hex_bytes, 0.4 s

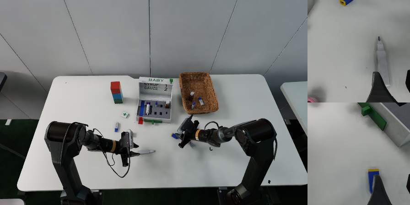R 143 915 416, -57 70 43, 60 -1 80, 35. L -76 912 315, 74 67 9, 12 0 -99, 34. Camera 963, 1 84 55, 100 -1 0

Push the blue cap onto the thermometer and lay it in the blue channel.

79B7A97B182881E7E5A357FB801800800800800A40
